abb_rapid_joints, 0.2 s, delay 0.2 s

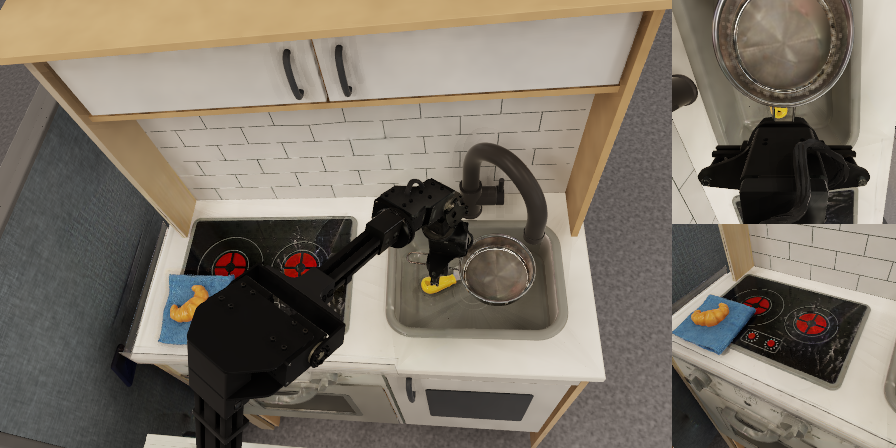R joints -31 29 -5 0 67 63, 334 -205 118, 1 -1 -100, -99 10 -1, 19. Camera 1 -237 808, 48 23 -85, 13 -97 -19
MoveAbsJ [-31.3,28.8,-5.2,0.2,67.0,63.4], vmax, fine, tool0;
g_MoveTo 19.5;

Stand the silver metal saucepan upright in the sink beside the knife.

MoveAbsJ [-33.0,35.9,-3.7,1.2,58.6,62.2], vmax, fine, tool0;
g_MoveTo 4.3;
